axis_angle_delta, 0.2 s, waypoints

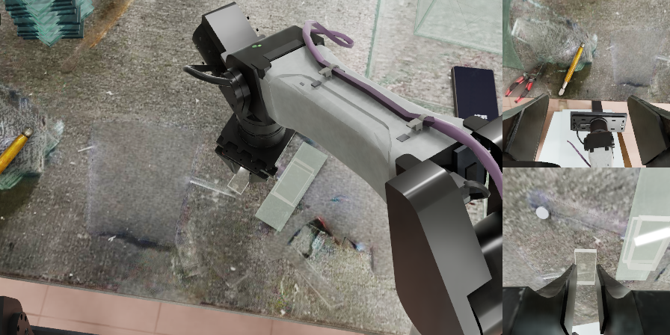R 271 -9 30, 16 -7 -98, -41 -91 0, 21. L 272 278 296, 43 1 -90, 1 -100 -1, 87. Camera 1 2 699, 38 -2 -93, 13 -99 8

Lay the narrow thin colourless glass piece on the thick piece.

right position: -0.7 -1.8 4.4; rotation: -0.11 0.90 -0.42 0.7; gripper: 1.0
left position: 0.0 0.0 0.0
